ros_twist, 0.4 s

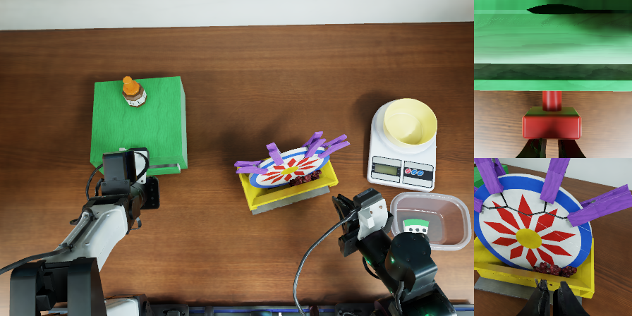R 218 -148 159, 84 42 -34, 45 -89 0, 2. L 290 268 21, 43 3 -90, 6 -100 -1, 10. Camera 28 40 906, 35 1 -94, -1 -100 -1

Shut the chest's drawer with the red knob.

right_twist: {linear: {x: 0.000, y: 0.000, z: 0.000}, angular: {x: 0.00, y: 0.00, z: 0.00}}
right_gripper: {position: 0.002}
left_twist: {linear: {x: 0.002, y: 0.002, z: 0.000}, angular: {x: 0.00, y: 0.00, z: -0.02}}
left_gripper: {position: 0.010}
